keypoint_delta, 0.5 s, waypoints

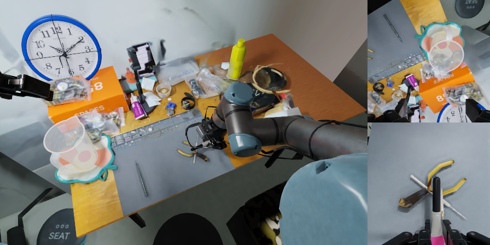R 86 717 411, -20 98 8, -47 -17 87, 22. L -342 340 316, 2 88 47, -100 0 6, 88. Camera 752, -1 82 58, 100 1 0

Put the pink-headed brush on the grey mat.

R500457500490496519510503482
